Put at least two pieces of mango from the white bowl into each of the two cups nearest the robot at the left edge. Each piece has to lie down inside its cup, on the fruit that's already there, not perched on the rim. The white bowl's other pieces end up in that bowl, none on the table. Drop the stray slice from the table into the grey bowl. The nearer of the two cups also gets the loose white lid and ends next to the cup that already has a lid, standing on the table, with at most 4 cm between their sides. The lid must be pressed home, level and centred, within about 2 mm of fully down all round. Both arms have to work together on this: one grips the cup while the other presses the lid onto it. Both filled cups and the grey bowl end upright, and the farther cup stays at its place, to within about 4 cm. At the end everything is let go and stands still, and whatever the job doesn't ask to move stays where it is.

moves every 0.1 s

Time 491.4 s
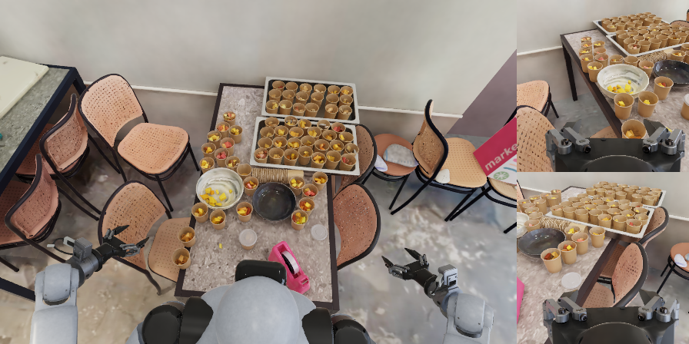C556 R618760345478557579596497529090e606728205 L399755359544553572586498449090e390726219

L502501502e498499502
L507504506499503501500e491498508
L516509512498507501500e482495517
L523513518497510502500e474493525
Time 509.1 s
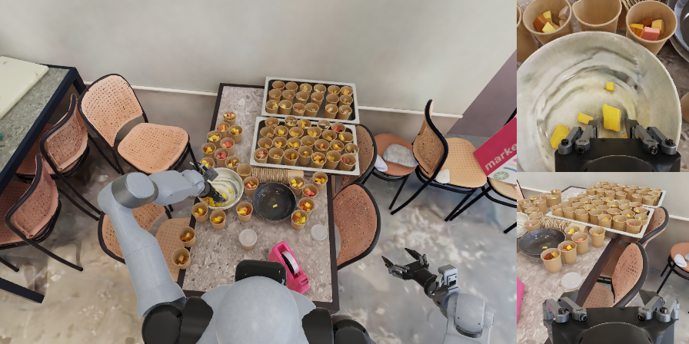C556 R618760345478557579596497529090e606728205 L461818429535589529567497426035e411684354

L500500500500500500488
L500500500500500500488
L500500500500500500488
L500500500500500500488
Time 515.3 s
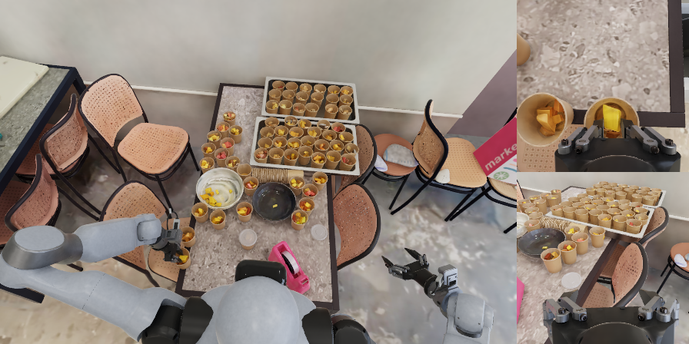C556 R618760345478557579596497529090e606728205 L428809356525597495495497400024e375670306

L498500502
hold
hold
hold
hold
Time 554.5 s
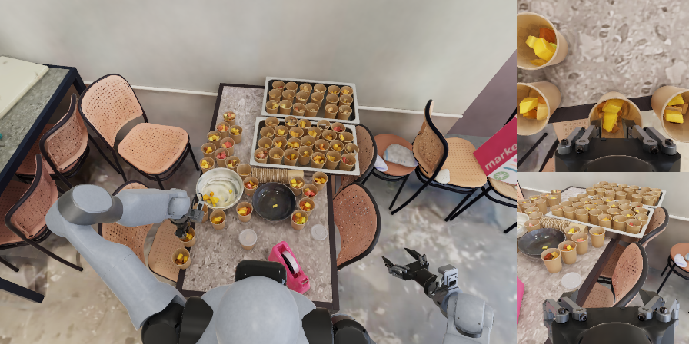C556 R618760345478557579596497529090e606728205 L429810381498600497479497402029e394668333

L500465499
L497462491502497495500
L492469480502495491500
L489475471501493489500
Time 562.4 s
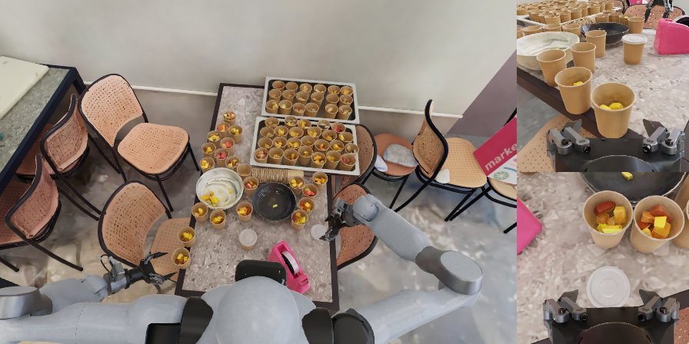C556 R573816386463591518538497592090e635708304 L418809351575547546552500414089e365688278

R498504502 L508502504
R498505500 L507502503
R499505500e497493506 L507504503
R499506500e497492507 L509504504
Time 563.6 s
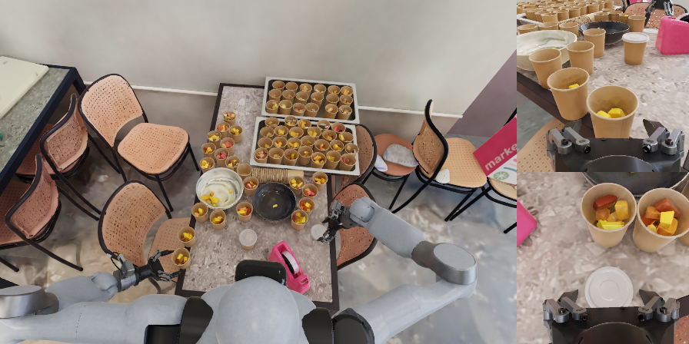C556 R572822387463591518538497592090e633705309 L425813354576547546552500414089e364693279

R500502501 L506502503e499506497
R499503501 L505501503e499506497
R499503500 L506501502
R500503500 L506502502
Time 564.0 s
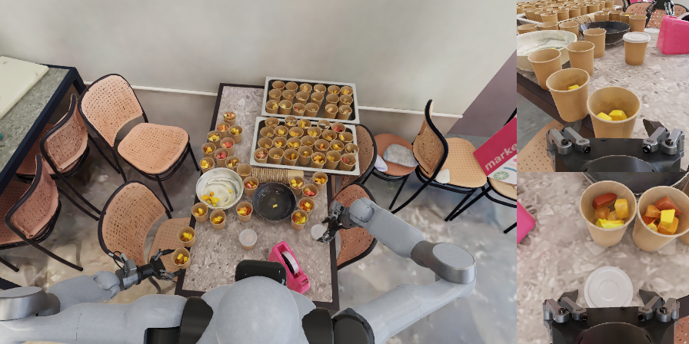C556 R572823387463591518538497592090e633705310 L426814356576547546552500414089e363695279

R499503501 L506502502
R499503500 L505502502
R499502500 L504501501
Re498496503 L503500501
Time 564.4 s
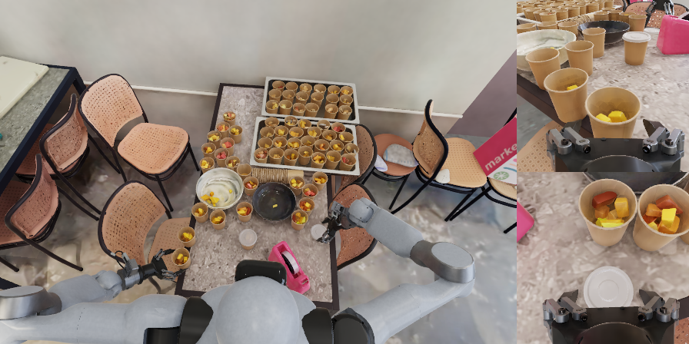C556 R572824387463591518538497592090e633706310 L427814356576547546552500414089e363696279

Re498495503 L502500500
L502499500
L502499500
L502499500
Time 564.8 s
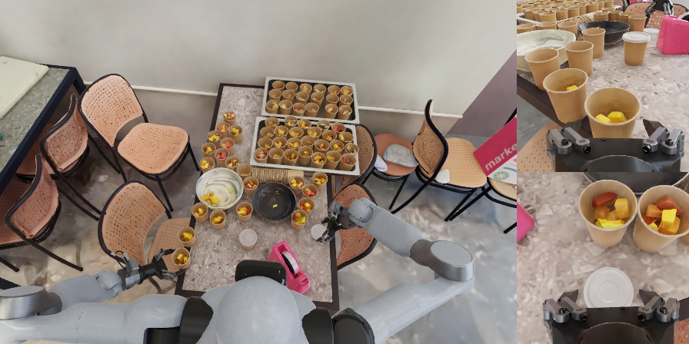C556 R572824387463591518538497592090e632705311 L428814356576547546552500414089e363696279

hold
hold
hold
hold
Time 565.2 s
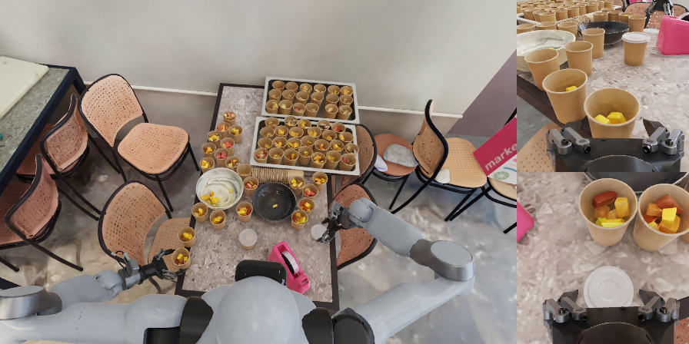C556 R572824387463591518538497592090e632705311 L428814356576547545552500414089e363696279

hold
R500500500500500500491 L500500500500500500491
R500500500500500500491 L500500500500500500491
R500500500500500500482 L500500500500500500482
R500500500500500500482 L500500500500500500482
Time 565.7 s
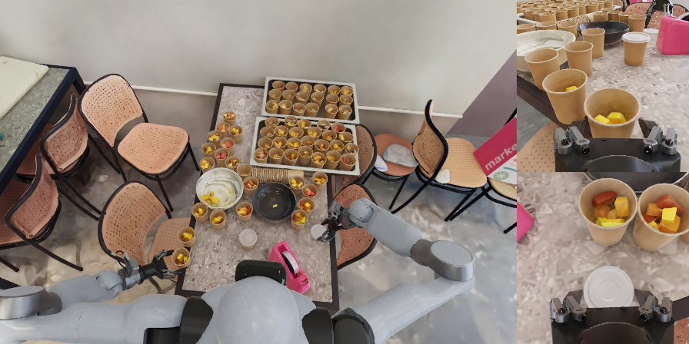C556 R572824387463591518539497592076e632705311 L428814356576547545552500414074e363696279

R500500500500500500484 L500500500500500500482
R500500500500500500488 L500500500500500500482
R500500500500500500491 L500500500500500500486
R500500500500500500491 L500500500500500500491
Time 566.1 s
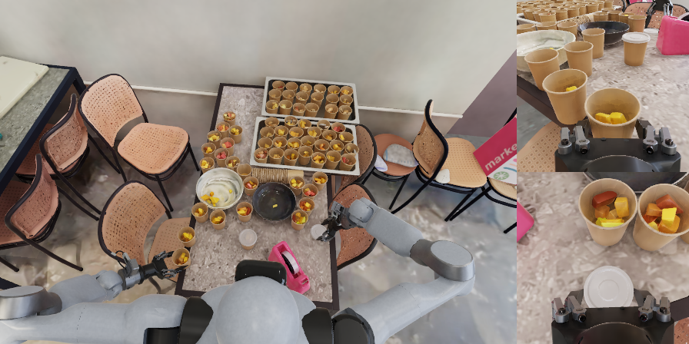C556 R572824387463591518539497592074e633704310 L428814356576547545552500414064e363695279

L500500500500500500491
R500475500 L500487500500500500491
R500451500 L500474500
R499463503 L501480501
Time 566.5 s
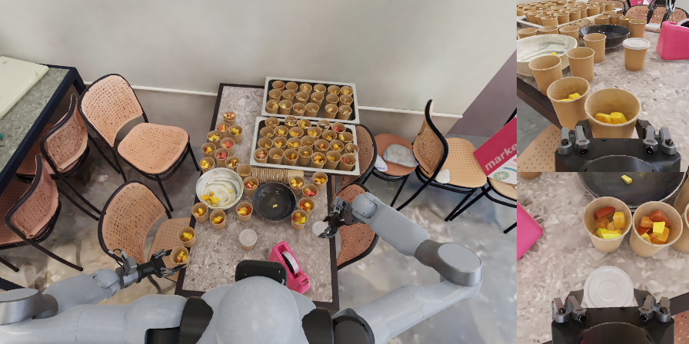C556 R572815387463591518539498592074e634701308 L427809356575547546552499415064e364692277

R499488501 L502493501
R501501497
R501501498
R501501498
R501501498
R501500498
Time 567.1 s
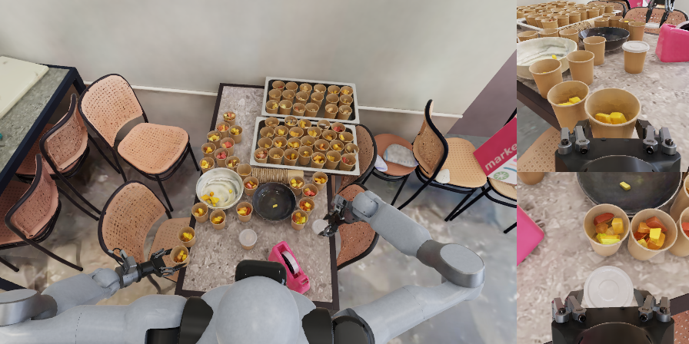C556 R572812388463591519538497592074e634700307 L428808356576547546552500414064e364691276

hold
hold
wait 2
R499496500 L506501502
R498492500 L512501504
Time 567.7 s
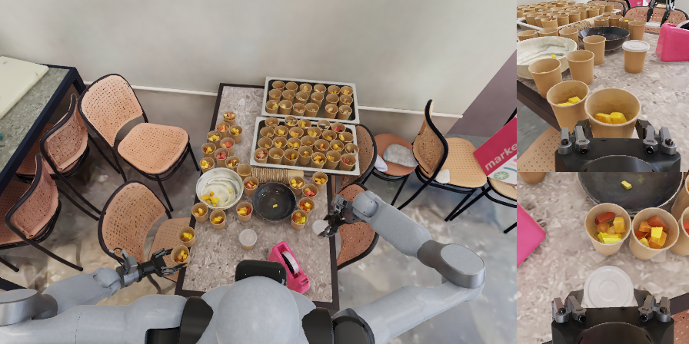C556 R572811387463591518539497592074e634700306 L429808357576547546552500414064e364692276

R497489500 L516500504
R497489501 L515499504
R497489501 L515500505
R497489501 L515500505
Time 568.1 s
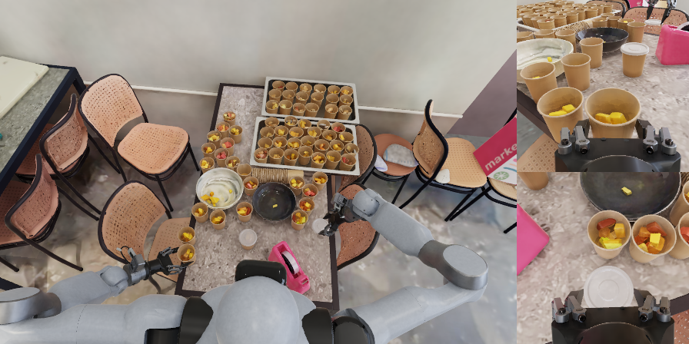C556 R571807387463591518539497592074e634699306 L435808358576547546552500414064e364693277

R497488500e499488500 L516500505
R498492500e498488502 L510499503
R495494501 L510499503
R492494499 L512501504
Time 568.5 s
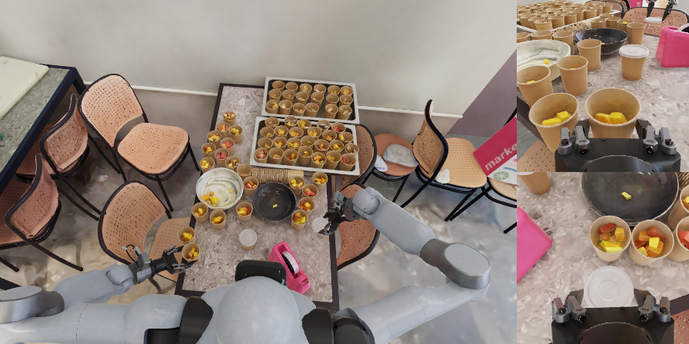C556 R570805387463591518539497592074e634696305 L438809360575547546552500415064e363695278

R490493499 L516500505
R490492500 L516499504
R490492500 L515500504
R489492500e496488505 L515500504
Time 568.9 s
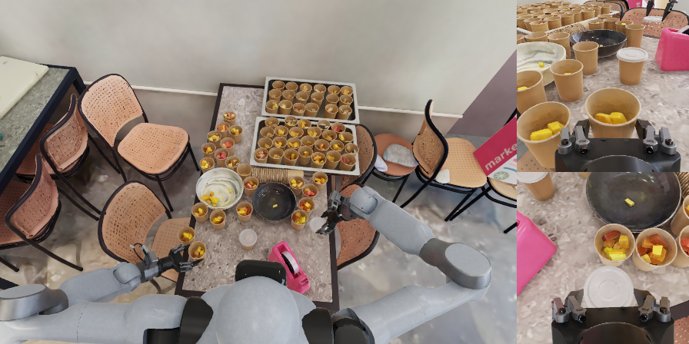C556 R566802386463591518539497592074e634694306 L445809361576547545552499414064e363698280

R489492499e495485505 L515500505
R494495500 L510499503
R494496500 L511499503
R492494499 L512500504
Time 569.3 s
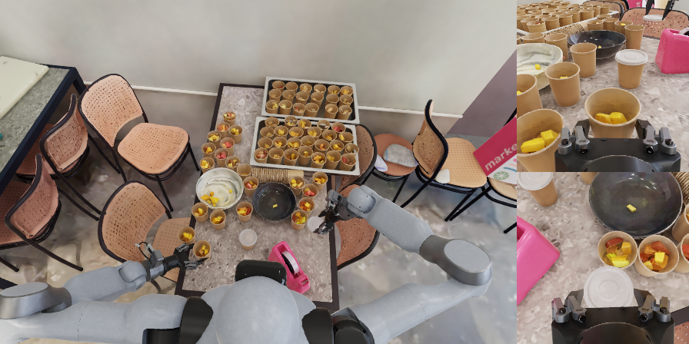C556 R564800385463591518539497592074e633691307 L448809363575547546552499415064e363700282

R490492499 L516499505
R490492500e494486505 L515500505
R490493499e493483506 L515500505
R492493498 L515500504
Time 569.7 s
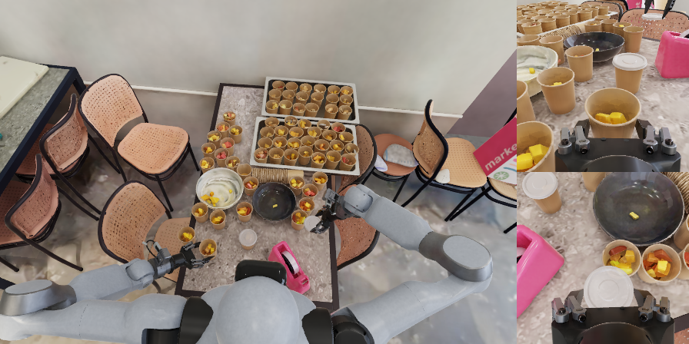C556 R560797385463591518539497592074e631687308 L455810365576547546552499414064e363703284

R491493498 L515499504
R493495500 L510499503
R492495500e493486505 L510499503
R492494500e491482506 L512501504
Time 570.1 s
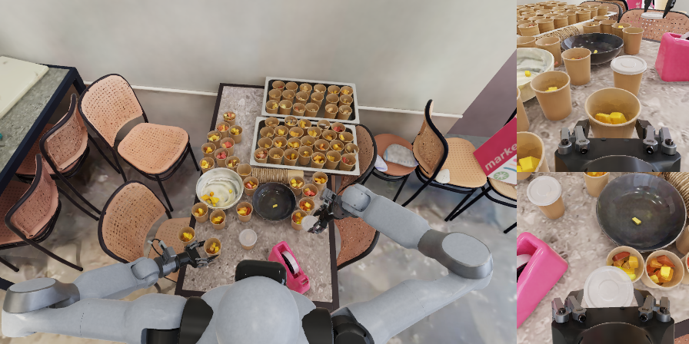C556 R557795384463591518539498592074e630684309 L459810366576547546552499415064e363706286

R492493499 L516500505
R492494499 L515499505
R491494499 L513499504
R491493500e491483505 L512499503
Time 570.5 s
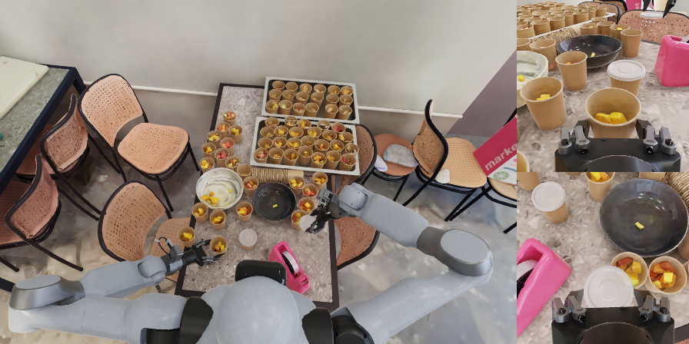C556 R555793383463591518539497592074e629681310 L464810367576547545552499414064e363709289

R492494500e489479506 L511500503
R496495499 L510500503
R496497499 L508499503
R495496500 L506500502
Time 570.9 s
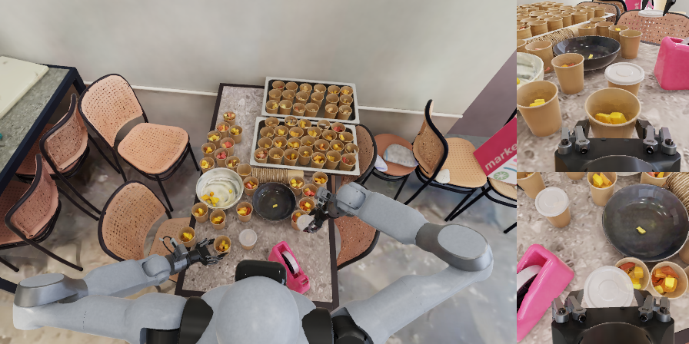C556 R552791383463591518539497592074e626676311 L468811368576547545552499414064e364711291

R494496500e489483505 L505502502
R493495500e486479506 L504504501
R496496500 L502504501
R496497500 L501505501
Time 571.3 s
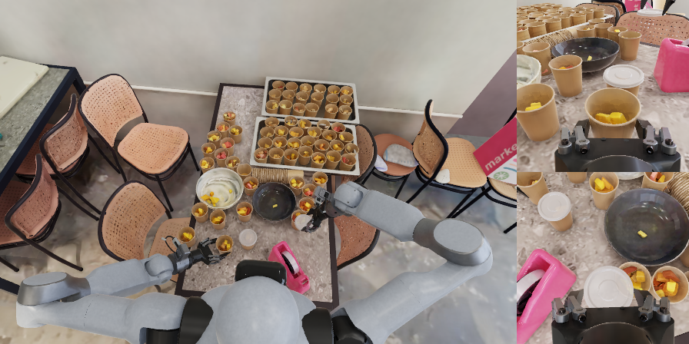C556 R550790383463591518539497592074e622670313 L471811369576546545551500414064e364713292

R495496500 L501505500
R495496500e489485503 L501505500
R495496500e486482504 L501505500
R498497500 L501505500
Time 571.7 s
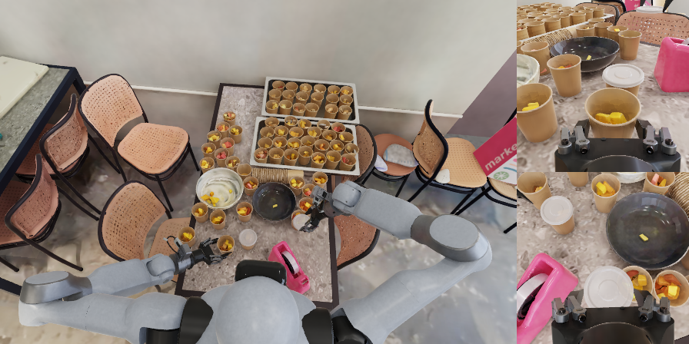C556 R548788382463591518539497592074e619666314 L472812370576546545551500414064e365715293

R497497500 L501505500
R495497500 L501505501
R495496500e489487503 L501504501
R495496500e487485503 L501504500
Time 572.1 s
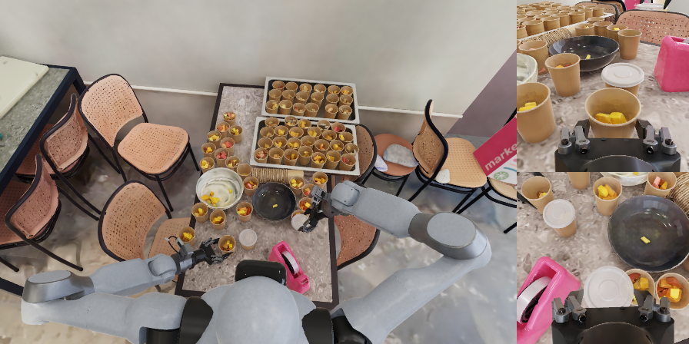C556 R546787382463591518539498592074e617664315 L473813370576546545551500414064e365716294

R497497501 L501505500
R497498500 L500505500
R498498500 L499503500
Re495494501 L498502500
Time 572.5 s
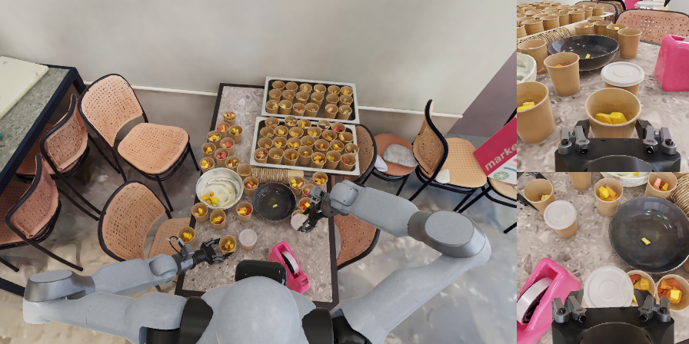C556 R546787382463591518539497592074e615662315 L473814370576546545551499414064e365717295

Re495495501 L499502500
L499502500
L498502500
L499501499
L499501499
hold
R490502502500496499490e492499509
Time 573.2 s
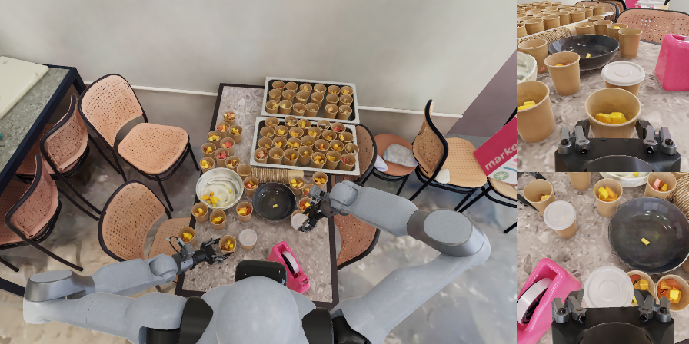C556 R545786382463591518538497593074e612661318 L473814370576547546552500414064e365717295

R463509504501487496490e473501531
R424518500501477495490e451509555
R388525485500470497490e433521567
R370528466499469502490e427533564
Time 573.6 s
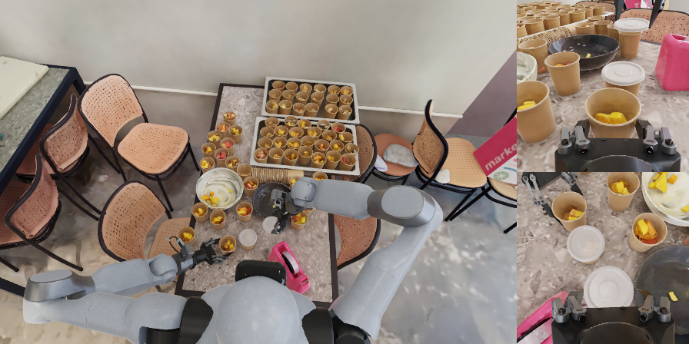C556 R511794379464593506504495600074e595665337 L473814370576547546552500414064e365717295

R378523453497473505490e434537550
R418513461497483505490e456528529
R465504484499493503490e482513511
R494501500
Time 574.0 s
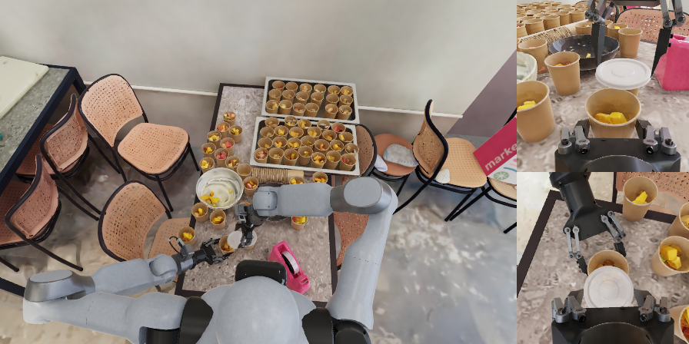C556 R483799368459591496484497599074e578675349 L473814370576547546552500414064e365717295

R500500502
hold
hold
R494502500
R489504498
